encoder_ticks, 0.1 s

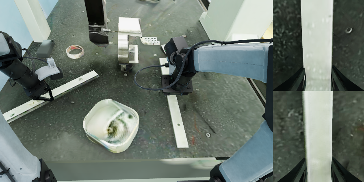R joints 17 95 58 -36 5 16, 338 -145 54, 31 -1 -95, 0 -100 1, 38. L joints 24 110 75 -54 16 75, 339 325 38, 13 -24 -96, -79 -61 5, 40. Camera -66 21 553, 63 -5 -77, -3 -100 4
2240,3123,2713,1635,2110,2225,38,2316,3296,2898,1438,2228,2898,40

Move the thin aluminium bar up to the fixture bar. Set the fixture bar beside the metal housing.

2240,3123,2713,1635,2110,2225,0,2298,3316,2983,1347,2271,3063,0
